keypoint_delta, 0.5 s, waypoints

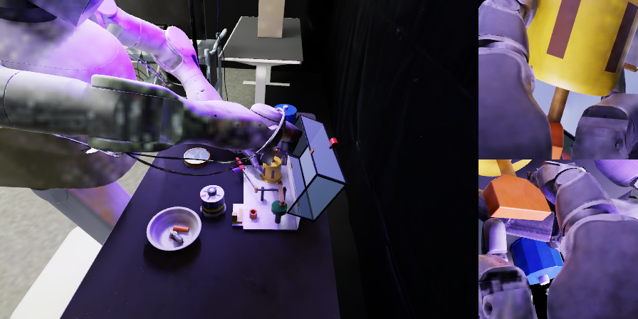R 105 535 716, -6 96 28, -91 6 -41, 37, tips -51 -69 196, -48 -119 201, -27 -77 97, -7 -80 92, 12 -87 82. L 103 607 721, 41 67 -62, 91 -31 26, 61, tips -54 58 191, -54 136 198, -27 81 97, -7 82 90, 12 88 79. Camera 653, 0 63 78, 100 0 0

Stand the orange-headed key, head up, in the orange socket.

R499501500466502485533498515t507486495i506517494 L500500500486505495514495503t500500500i500500500
